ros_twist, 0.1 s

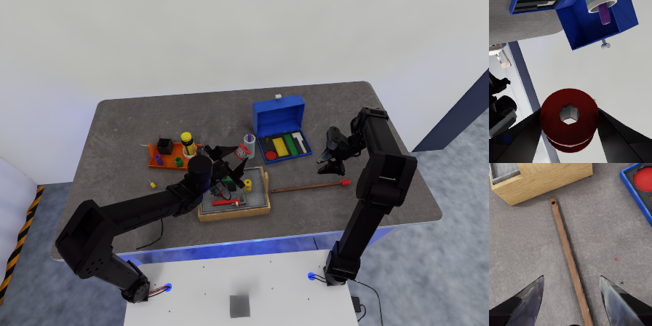R 330 -313 130, -3 58 -82, 95 -23 -20, 49. L 347 -37 216, 68 -71 -18, 73 63 28, 46. Camera -127 -16 881, 55 -4 -83, -8 -100 -1

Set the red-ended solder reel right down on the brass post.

right_twist: {linear: {x: 0.000, y: 0.108, z: 0.051}, angular: {x: 0.29, y: 0.19, z: -0.32}}
right_gripper: {position: 0.050}
left_twist: {linear: {x: 0.000, y: 0.000, z: 0.000}, angular: {x: 0.00, y: 0.00, z: 0.00}}
left_gripper: {position: 0.001}
